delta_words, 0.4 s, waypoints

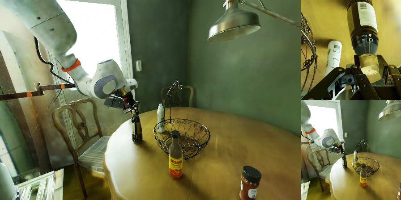R -109 269 701, 26 87 42, -85 0 52, 33. Camera 469, -1 27 96, 100 5 0

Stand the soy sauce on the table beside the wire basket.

R left 1 up 4 away 2 tipaway 0 close 33
